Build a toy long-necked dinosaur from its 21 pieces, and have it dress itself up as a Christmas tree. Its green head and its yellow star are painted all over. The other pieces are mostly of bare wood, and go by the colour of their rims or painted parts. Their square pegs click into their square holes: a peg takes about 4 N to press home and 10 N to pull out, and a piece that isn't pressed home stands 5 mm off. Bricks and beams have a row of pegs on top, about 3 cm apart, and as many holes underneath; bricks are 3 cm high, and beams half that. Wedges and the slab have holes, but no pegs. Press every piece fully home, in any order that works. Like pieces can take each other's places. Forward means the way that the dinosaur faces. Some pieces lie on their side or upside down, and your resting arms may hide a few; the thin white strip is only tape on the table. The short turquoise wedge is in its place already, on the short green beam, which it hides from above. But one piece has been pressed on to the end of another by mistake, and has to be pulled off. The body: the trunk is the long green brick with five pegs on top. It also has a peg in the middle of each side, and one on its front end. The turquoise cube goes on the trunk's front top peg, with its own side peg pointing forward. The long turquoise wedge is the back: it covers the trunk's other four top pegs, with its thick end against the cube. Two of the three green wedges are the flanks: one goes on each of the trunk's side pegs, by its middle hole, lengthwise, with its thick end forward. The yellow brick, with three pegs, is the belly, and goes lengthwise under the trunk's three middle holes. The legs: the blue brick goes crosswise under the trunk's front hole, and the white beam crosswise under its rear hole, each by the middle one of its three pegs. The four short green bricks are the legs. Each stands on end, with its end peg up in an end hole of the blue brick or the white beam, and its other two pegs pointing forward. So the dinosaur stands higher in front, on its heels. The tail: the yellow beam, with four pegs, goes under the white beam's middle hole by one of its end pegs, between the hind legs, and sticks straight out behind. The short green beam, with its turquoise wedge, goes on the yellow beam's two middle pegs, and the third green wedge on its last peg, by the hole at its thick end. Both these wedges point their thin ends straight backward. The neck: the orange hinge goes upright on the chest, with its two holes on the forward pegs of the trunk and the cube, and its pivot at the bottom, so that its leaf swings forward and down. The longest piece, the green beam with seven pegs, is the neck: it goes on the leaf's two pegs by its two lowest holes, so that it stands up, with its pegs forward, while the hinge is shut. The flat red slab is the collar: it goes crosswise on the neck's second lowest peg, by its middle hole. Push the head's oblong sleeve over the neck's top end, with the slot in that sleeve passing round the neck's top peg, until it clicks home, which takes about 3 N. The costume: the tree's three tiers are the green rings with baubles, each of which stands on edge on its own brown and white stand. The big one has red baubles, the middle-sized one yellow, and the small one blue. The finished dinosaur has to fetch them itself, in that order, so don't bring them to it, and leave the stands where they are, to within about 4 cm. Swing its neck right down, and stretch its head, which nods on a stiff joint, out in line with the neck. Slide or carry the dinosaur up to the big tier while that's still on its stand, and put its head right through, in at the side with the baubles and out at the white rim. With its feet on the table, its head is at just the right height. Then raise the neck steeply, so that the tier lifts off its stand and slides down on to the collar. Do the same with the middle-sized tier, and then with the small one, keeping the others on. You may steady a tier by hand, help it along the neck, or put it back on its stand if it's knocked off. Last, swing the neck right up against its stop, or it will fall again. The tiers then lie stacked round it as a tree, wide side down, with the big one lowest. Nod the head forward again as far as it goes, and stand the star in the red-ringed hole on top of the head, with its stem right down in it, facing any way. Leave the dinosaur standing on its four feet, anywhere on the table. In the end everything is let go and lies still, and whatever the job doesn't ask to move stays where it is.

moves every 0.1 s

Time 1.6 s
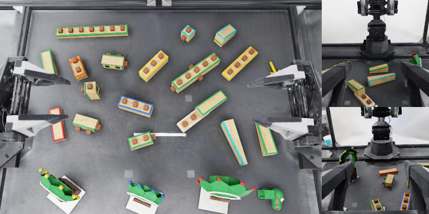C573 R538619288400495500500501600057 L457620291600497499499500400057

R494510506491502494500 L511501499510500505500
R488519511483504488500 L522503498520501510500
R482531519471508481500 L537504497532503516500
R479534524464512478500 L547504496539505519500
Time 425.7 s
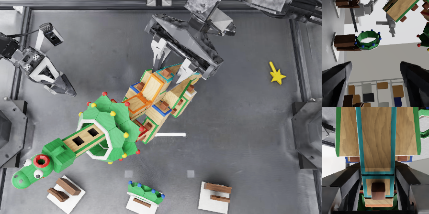C573 R499636303453572449573500432031 L443669313581494441492400499056

hold
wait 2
R509506506504499497490
R518511512507498495490
R527518518511497492490
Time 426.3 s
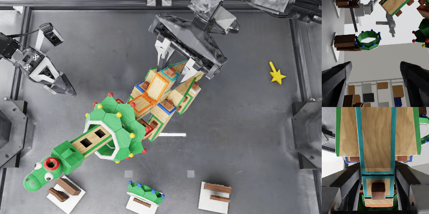C573 R502638305456576452574501433031 L443669313581494441492400499056

R531521522512497490490
R525518518510498492490
R525517517510498492490
R529519518511497491490
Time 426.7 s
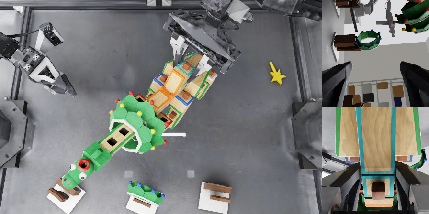C573 R512643310464584460576502435031 L443669313581494441492400499056

R525517515510497491490
R526519519511498491490
R529521520512497490490
R525518517510497491490
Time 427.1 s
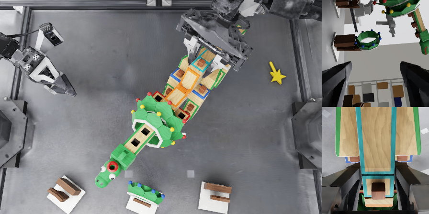C573 R521648316473591469578502438031 L443669313581494441492400499056

R526519519511498491490
R530521521512497490490
R526519518510497491490
R526519519510498491490
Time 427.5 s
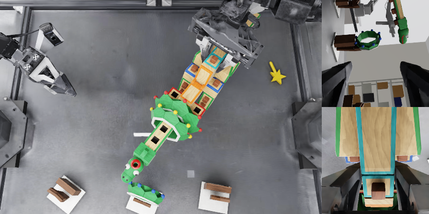C573 R529653321482596479580502440031 L443669313581494441492400499056

R524518518510498491490
R523517518510498491490
R516513514507498494490
R513514511506498495490
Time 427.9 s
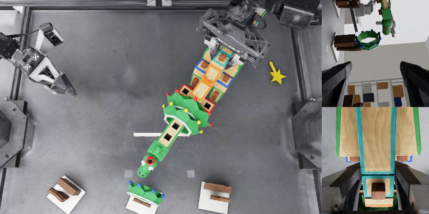C573 R535657324488598486581502442031 L443669313581494441492400499056

R512515510505498495490
R512516509505498494490
R510514509504499495490
R508510507503499496490
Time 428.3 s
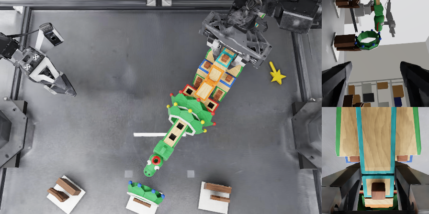C573 R537660326490599489582502442031 L443669313581494441492400499056

R506511507503499496490
R506513506503499496490
R505514506503499496490
R505515505502499496490
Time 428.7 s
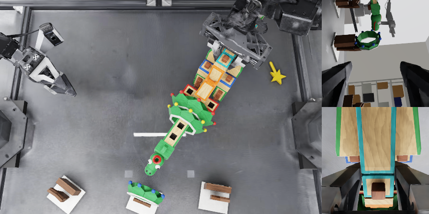C573 R538662326490599490582502442031 L443669313581494441492400499056

R505513504502499496490
R504511504502499496490
R504509504501499496490
R505509504501499496490
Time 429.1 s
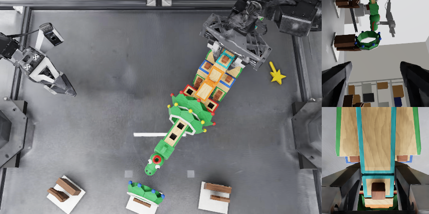C573 R538663326490599490581503442031 L443669313581494441492400499056

R505509504502499496490
R504509505502499496490
R503507504501499496490
R502507502500499497490
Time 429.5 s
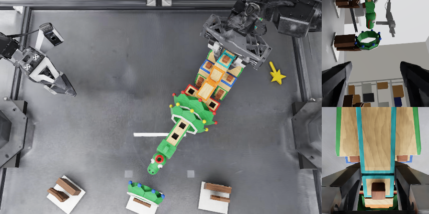C573 R539664327493599491582501443031 L443669313581494441492400499056

R501504501
hold
hold
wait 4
R494500498500499500490
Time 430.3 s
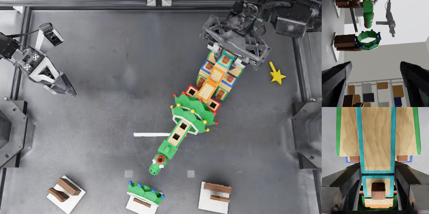C573 R539665327494599491582500443031 L443669313581494441492400499056

R489500496501497500490
R485498494501496500490
R482497493501495500490
R482496494501495500490
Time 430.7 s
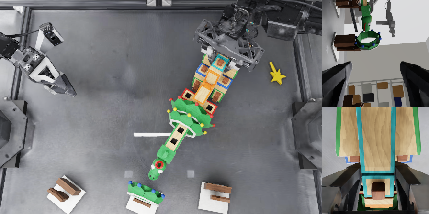C573 R535666326495600491585499447031 L443669313581494441492400499056

R482496494501495500490
R482496495501495501490
R481495495501495501490
R481495495501495501490
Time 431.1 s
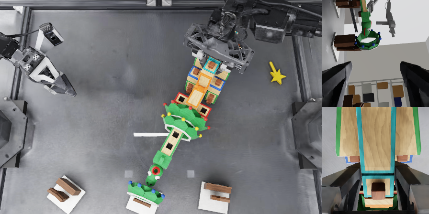C573 R530666324497600492587499452031 L443669313581494441492400499056

R480495495501495501490
R480496494501495501490
R481496494501495501490
R481494493501495502490
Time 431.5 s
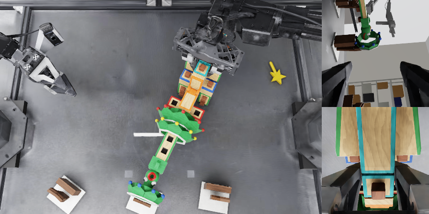C573 R524666323497600492590499456031 L443669313581494441492400499056

R481494492501495502490
R482494488501496502490
R482495484501496501490
R483494479500497502490
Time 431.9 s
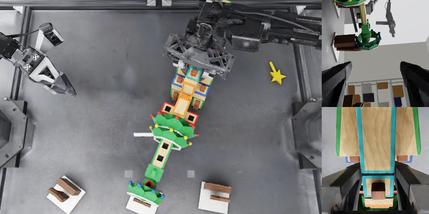C573 R519667319498600492592499461031 L443669313581494441492400499056

R485494477
R487494476
R487494475
R487494475
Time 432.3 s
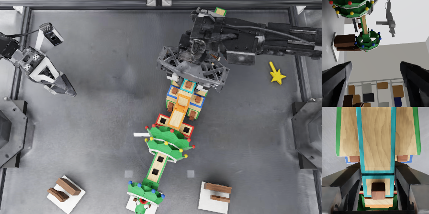C573 R516667311498600491592499462031 L443669313581494441492400499056

R486493474
R486494475
R487494475
R488494476
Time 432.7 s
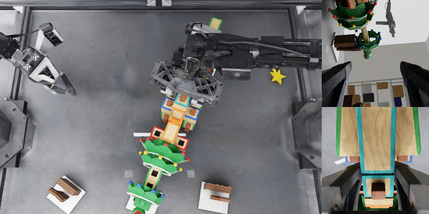C573 R512667303498600491592498462031 L443669313581494441492400499056

R488493477
R491493485
R494493493
R495493498
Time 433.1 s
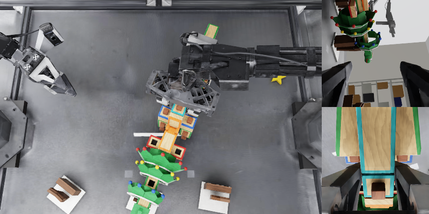C573 R510667299498600491593499462031 L443669313581494441492400499056

R496494499
R497488500495501504490
R498481500489501506490
R500473503482501508490
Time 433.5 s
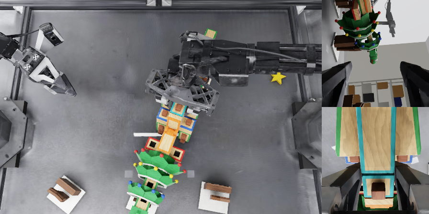C573 R510666298496598483593498462031 L443669313581494441492400499056

R501465509478502511490
R503455520478506514490
R505451529480509514490
R507449535481511514490
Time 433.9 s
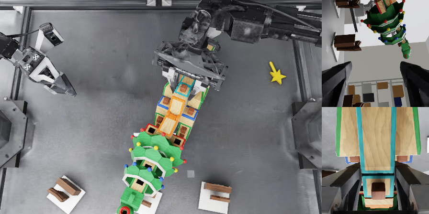C573 R512656306483590460590498456031 L443669313581494441492400499056

R508450537482511513490
R508450535483510513490
R508450534484510513490
R506457525487507512490
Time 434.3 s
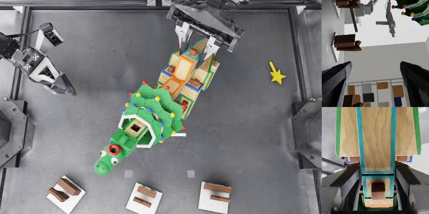C573 R515644320468579448583497445031 L443669313581494441492400499056

R504463518489505510490
R501474507493503508490
R499482499496501506490
R497488496498500505490
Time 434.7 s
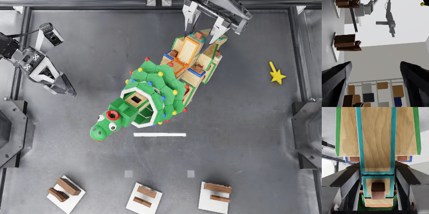C573 R517639324462574445581498442031 L443669313581494441492400499056

R497488495498499504490
R497488495498499504490
R497488495499500504490
R498491497499500503490
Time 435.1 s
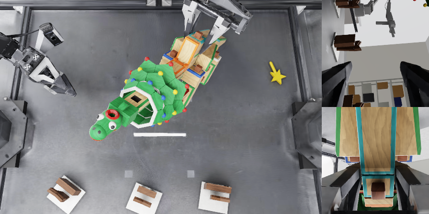C573 R516637323461573443581498442031 L443669313581494441492400499056

R499492498
R500494499
R500496499
R500498499
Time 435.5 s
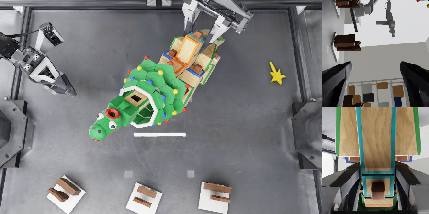C573 R516636323460572443581499442031 L443669313581494441492400499056

hold
hold
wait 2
R502506504503503497490
R503512509507505494490
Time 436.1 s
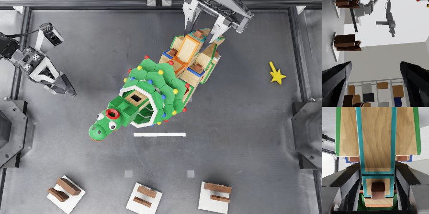C573 R516636324460574445581500441031 L443669313581494441492400499056

R505522515511509489490
R507530517513511486490
R509536519514512484490
R510537520515512483490
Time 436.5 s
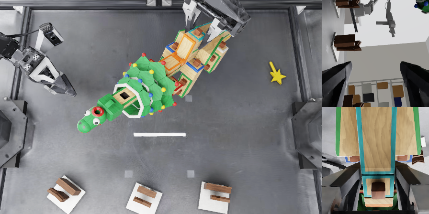C573 R518644331465586463572499430031 L443669313581494441492400499056

R510538521516513483490
R511538521517513482490
R510538520515511483490
R510538519513509484490
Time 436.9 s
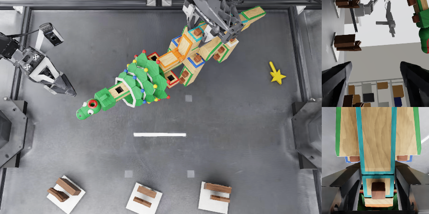C573 R520652337476596484560501420031 L443669313581494441492400499056

R508539513509506487490
R507539509506504490490
R506531505504501493490
R506523503502500494490
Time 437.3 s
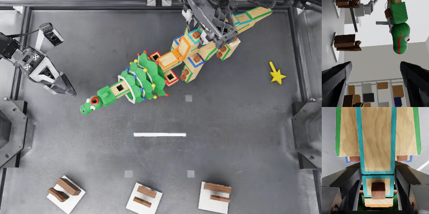C573 R521659340481598491556503417031 L443669313581494441492400499056

R506524502501499494490
R505528501501499494490
R505532501500499494490
R505532501500499495490
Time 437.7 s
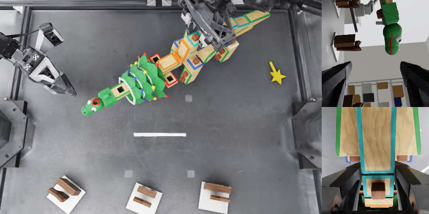C573 R521663340482598491555503417031 L443669313581494441492400499056

R505527501500499495514 L506500493499506504500
R506520501501499495512 L513500485498513508500
R507517501501499495510 L515500482499515508500
R507518501500499494500 L514500484500514507500
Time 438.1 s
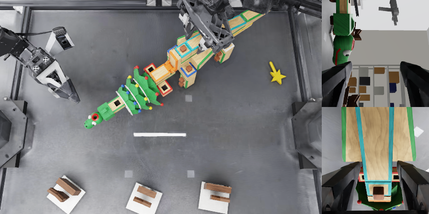C573 R520664340481598492555504416041 L447669308572498431500400503056

R510506501500499494500 L508499492501508504500
R511494502500499494500 L504499498501503502500
R510480504501499496500
R510469507502499497500 L501499502
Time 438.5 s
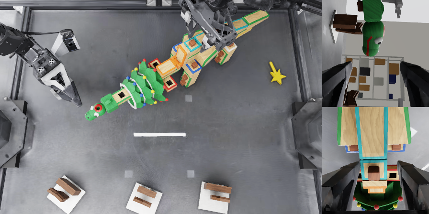C573 R522660340484598490556501417042 L448669306569500428503400503056

R509472507 L501499502
R508479507 L501500502
R507492508
R506499507
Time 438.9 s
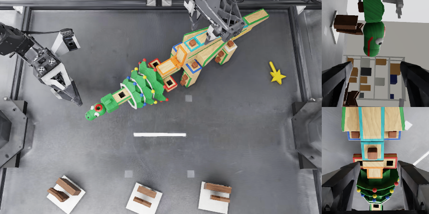C573 R523652340484598490557501418042 L448669306569501428503400502056

R505503507
R505504507
R505504507
R505504507
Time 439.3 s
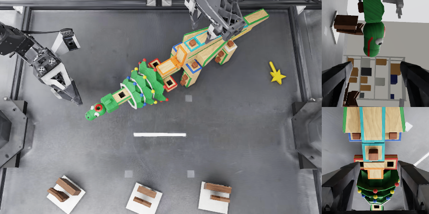C573 R524651340485598491557502418042 L448669306569501428503400502056

R503504504
R502504503
R501504501
R501503501
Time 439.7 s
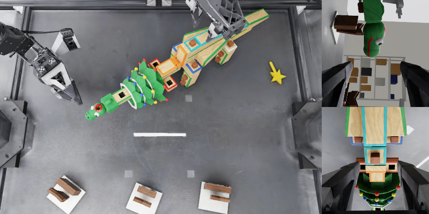C573 R524652341485599492557502418042 L448669307569501428503400502056

R500503500
R500503500
R500503499
R500503500
hold
R500502500
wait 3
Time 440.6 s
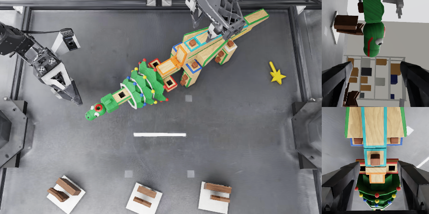C573 R524652341486599492557501418042 L448669307569501428503400502056

L505503492500500499483
L511506483500500499483
L516506476499501500490
L518505473
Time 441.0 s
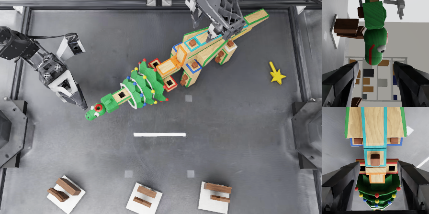C573 R524652341486599492557501418042 L453670302569501428501400500040

L517504476
L514503480
R506502502501489501515 L507502488
R512503504503478501515 L502502493
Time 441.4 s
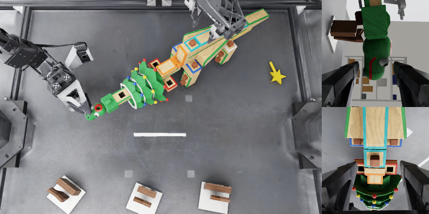C573 R525653342486599491563502422051 L458670297569501428502400501040

R520504507506464502509 L498502495498500501492
R525503508508455502500 L498502496499500501492
R528502508508450503500 L498502496499501501463
R529503507508448503500 L498502496499501501467
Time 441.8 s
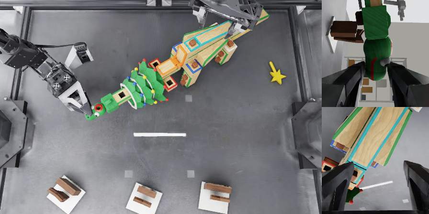C573 R533656345489599492595508470056 L458670297569501428502400501025

R529503506508447503500 L498502496499501501476
R528503505508447503500 L498502497499500500476
R528503504507447502500 L498501497499501500476
R528504503507447502500 L499500498
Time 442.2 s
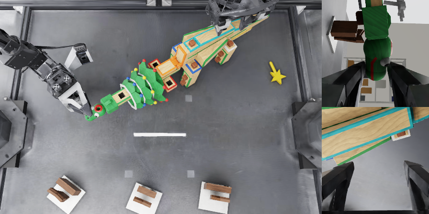C573 R543658346492599493592510539056 L457671297570500428502400502025

R528505502506447502500 L499500498
R528507500506447502500
R527510499505447502500 L502485501
R527511498505447502500 L504469502
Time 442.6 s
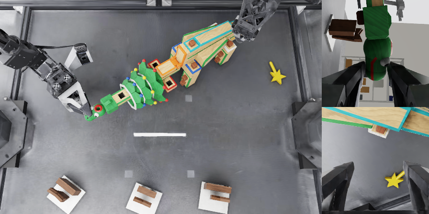C573 R553662347494600494545508589056 L457668296569500428504400504025

R527514497504447501500 L510452507
R527516495504447501500 L514442510502500498490
R527517493503447501500 L518444513503500497490
R526518492503447501500 L519448516504499496490
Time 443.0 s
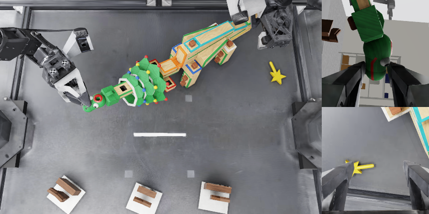C573 R563668346497600495477504597056 L461652298567501426506400504025

R527520490502447501500 L525448520503498496490
R527521490502447501500 L530445524503497496490
R528521488501447501500 L536445529503497496490
R528522486500447500500 L540447533503497496490
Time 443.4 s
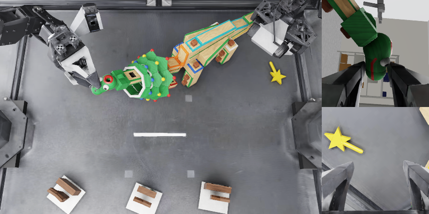C573 R573675343499600496420501560056 L470636303566501425506400504025

R528522484500447500500 L544451536503497496490
R528522483500447500500 L547455539502496496490
R527521483499452500500 L551462541502496497490
R525519483498456500500 L554467543502496497490
